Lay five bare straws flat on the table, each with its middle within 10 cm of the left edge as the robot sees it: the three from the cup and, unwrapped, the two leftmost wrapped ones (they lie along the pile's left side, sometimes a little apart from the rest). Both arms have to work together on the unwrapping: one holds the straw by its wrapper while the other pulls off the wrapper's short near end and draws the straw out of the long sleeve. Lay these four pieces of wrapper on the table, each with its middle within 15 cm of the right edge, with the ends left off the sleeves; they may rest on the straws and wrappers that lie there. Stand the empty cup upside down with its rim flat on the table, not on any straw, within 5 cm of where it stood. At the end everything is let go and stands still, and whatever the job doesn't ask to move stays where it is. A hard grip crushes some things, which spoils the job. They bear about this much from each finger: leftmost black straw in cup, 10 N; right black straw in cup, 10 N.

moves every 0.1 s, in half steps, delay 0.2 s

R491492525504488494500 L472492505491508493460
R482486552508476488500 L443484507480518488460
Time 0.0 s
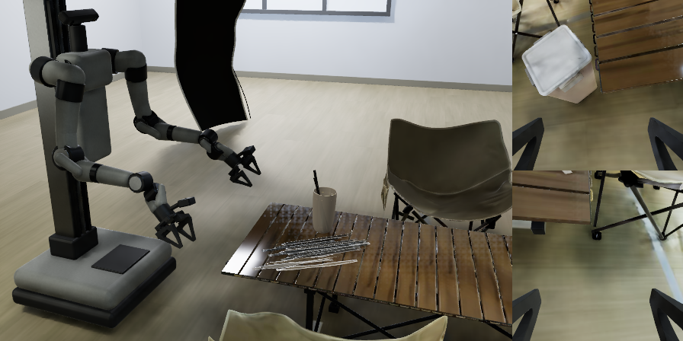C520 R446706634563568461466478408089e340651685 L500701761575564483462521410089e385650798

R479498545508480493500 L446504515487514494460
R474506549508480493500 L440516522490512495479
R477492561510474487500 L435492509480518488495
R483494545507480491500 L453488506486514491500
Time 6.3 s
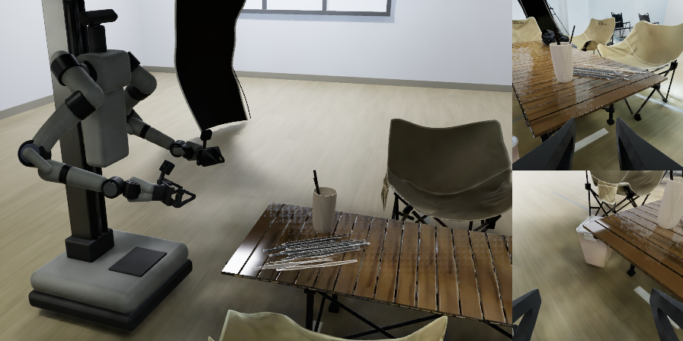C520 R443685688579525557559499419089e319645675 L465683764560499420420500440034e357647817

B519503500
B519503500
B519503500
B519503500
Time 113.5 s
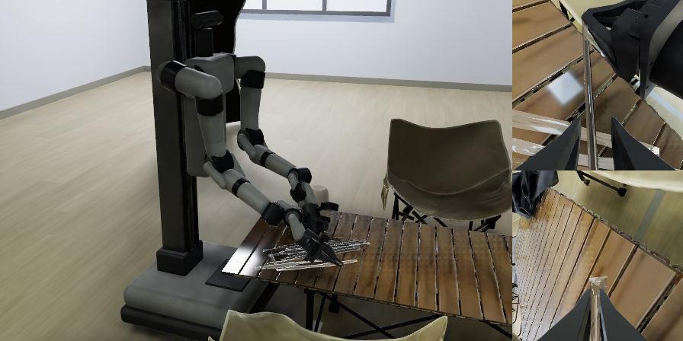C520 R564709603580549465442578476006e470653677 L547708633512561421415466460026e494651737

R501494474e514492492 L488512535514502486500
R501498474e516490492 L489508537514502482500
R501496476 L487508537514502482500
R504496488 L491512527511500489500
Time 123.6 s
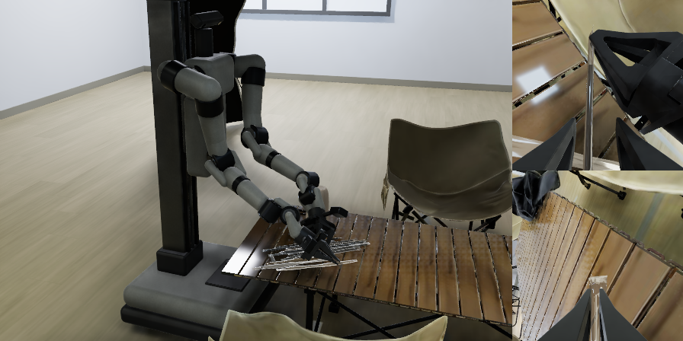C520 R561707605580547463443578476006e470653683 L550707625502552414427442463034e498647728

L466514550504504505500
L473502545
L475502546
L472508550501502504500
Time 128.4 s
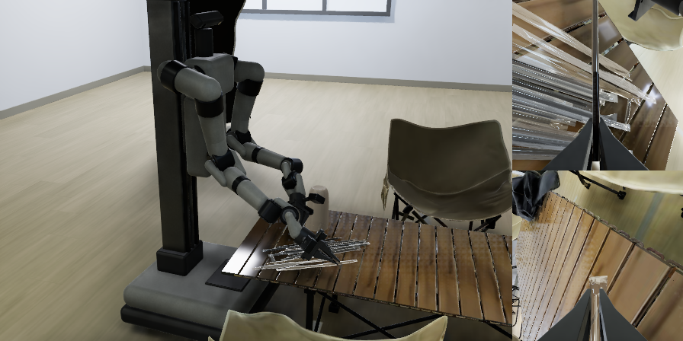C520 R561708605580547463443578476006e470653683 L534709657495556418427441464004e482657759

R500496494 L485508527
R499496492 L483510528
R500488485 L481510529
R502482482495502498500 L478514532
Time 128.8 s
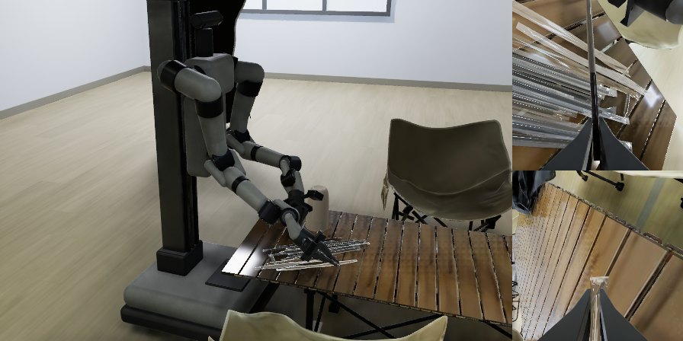C520 R561711609580550466442578477007e470653684 L533707660496556417426442465005e481657762

R501478476492504497500 L473518536
R503474469492506497500 L471520535
R503470464490506497500 L470524533504502505507
R504468462490506495500 L471524531504502505500
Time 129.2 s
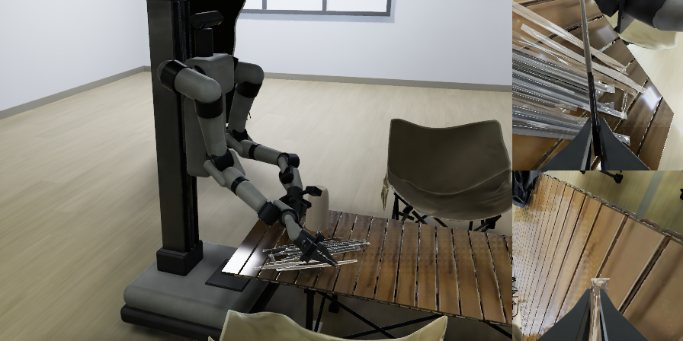C520 R560713612580551469441578478007e470653684 L533705664497554416426443465006e479657765

R503468463490506495500 L478518526
R502472467492506497500 L485512523
R503474469492506497500 L487512522
R502478473492504497500 L489512517
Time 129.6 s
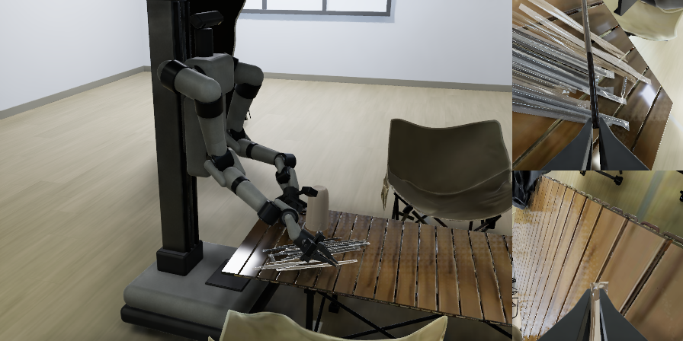C520 R561712610580551467442578478007e470653684 L529707667496555417426442465005e477656768

R500490489 L493502505
R499494492
R499494492
R499494492
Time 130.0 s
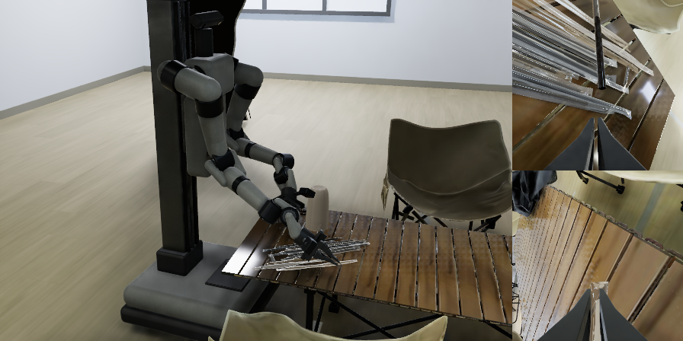C520 R561709607580549465442578477007e470653683 L527709670495557418427442465003e475656770

R499494492
R499494492
R500494494
R501498497
R501498497
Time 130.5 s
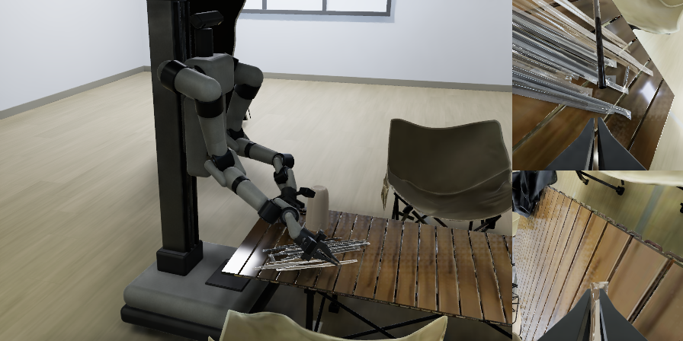C520 R561709607580548464442578476007e470653683 L527709670495556418427442465003e475656770

hold
hold
L500500500500500500534
L500500500500500500534
L500500500500500500521
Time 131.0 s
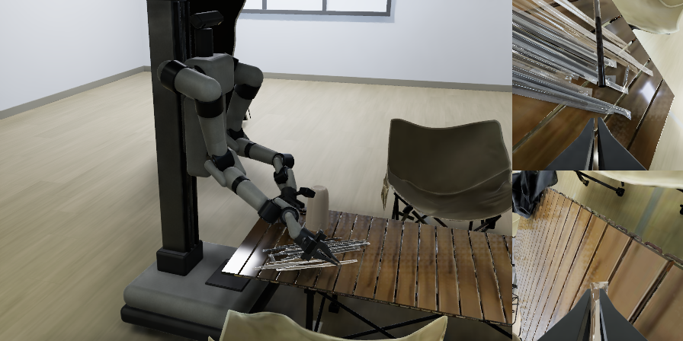C520 R561709606580548464442578476007e470653683 L527709670495556418427442465015e475656770

hold
hold
hold
hold
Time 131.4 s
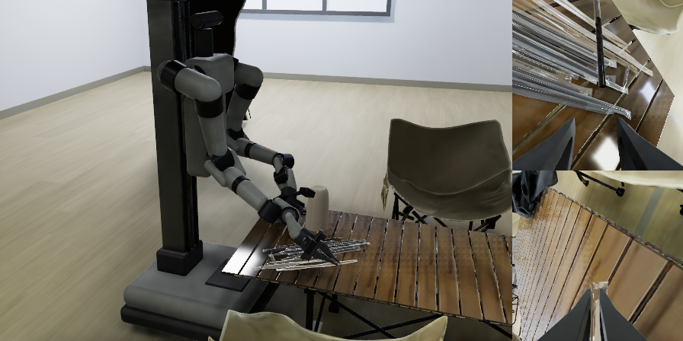C520 R561709606580548464442578476007e470653683 L527709670495556418427442465035e475656769

L506496487500496500500
L511494472500494500500
L515492462500494500500
L519494460500494500500
L526494456
L529498452501496497500
L531498447
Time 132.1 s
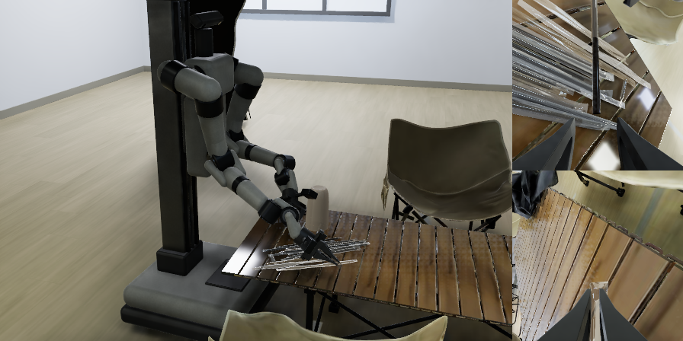C520 R561709606580548464442578476007e470653683 L529708664497555417430440463035e476657765

L532498445
L536496445
L536496445
L536496443
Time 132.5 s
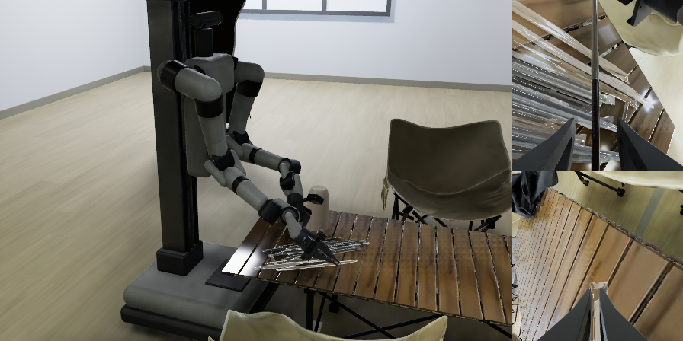C520 R561709606580548464442578476007e470653683 L535709654497556417430439462035e482657754

L534496444
L534494444
L534492444
L534492444
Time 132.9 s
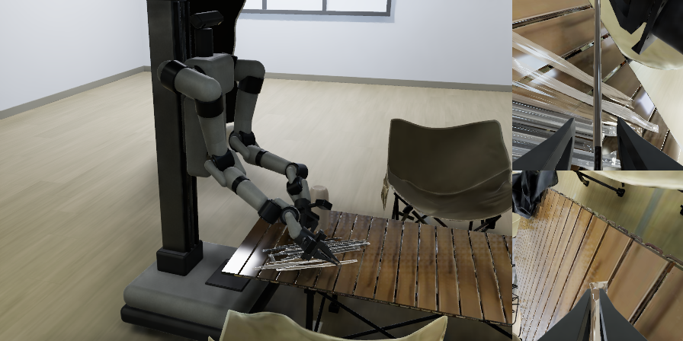C520 R561709606580548464442578476006e470653683 L539710645497556417430439461035e487655746

L530494450
L525494465
L521494472500500496485
L517496472500500496485
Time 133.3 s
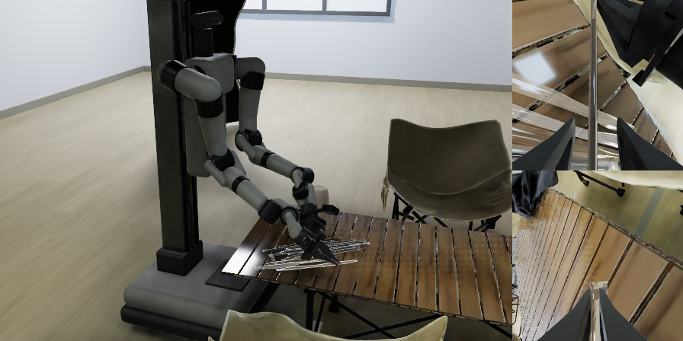C520 R561709606580548464442578476006e470653683 L544710635498556417430440461035e494652737

L516494474501500497492
L515492477
L514492482
R500502504 L514490480
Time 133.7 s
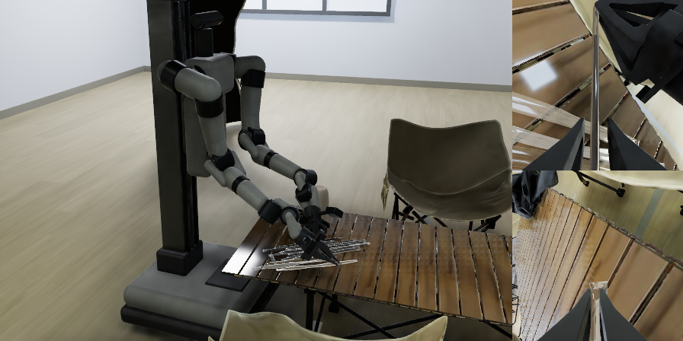C520 R561708606580548463442578476006e470653683 L546711631498557418430440460019e496649732

R499502503 L512492480
L508496488
L508496488
L509496486
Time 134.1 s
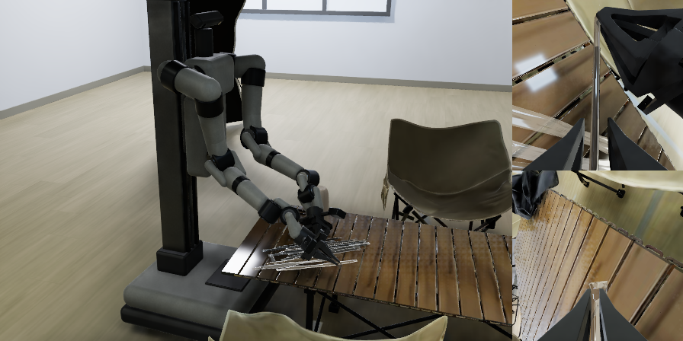C520 R561708606580548463442578476006e470653683 L548710629498556417430440461019e498648730

L506494489499500498481
L505492491499502496481
L504496494501502497493
L504494494501500497495
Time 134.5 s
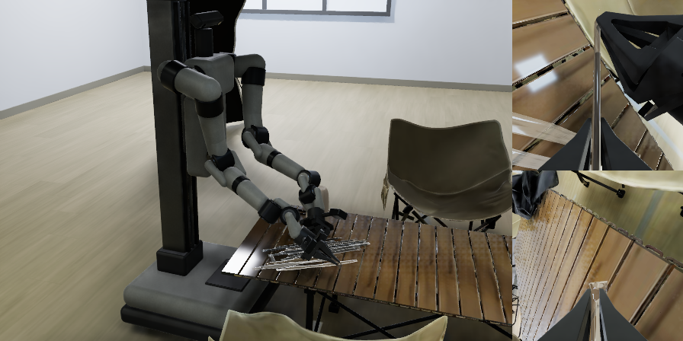C520 R561708606580548463442578476006e470653683 L548710628498556417430440461007e499647729

L505494496501500497495
L502496495499500498495
L502496495
L503496497
L505496496
L503496497
L503496497
L503496497
L505496496
L505496496
L503496497
L503496497
L503496497
L505496496
L505496496
L503496497
L503496497
L503496497
L505496496
L505496496
L503496497
L503496497
L503496497
L505496496
L505496496
L503496497
L503496497
R501500502500500500514 L503496497
R500500500500500500508 L505496496
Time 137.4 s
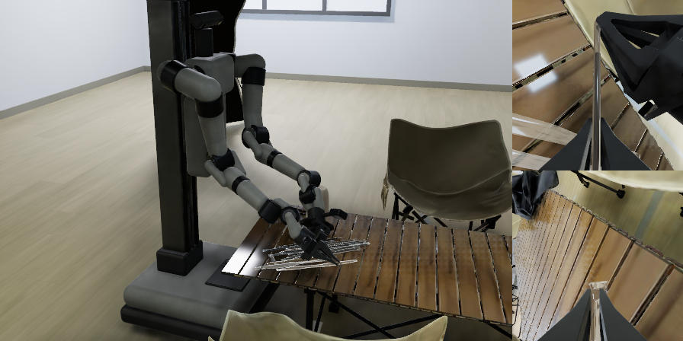C520 R561708606580548463442578476006e470653683 L548710628498556417430440461007e499647729

L505496496
L503496497
L503496497
L503496497
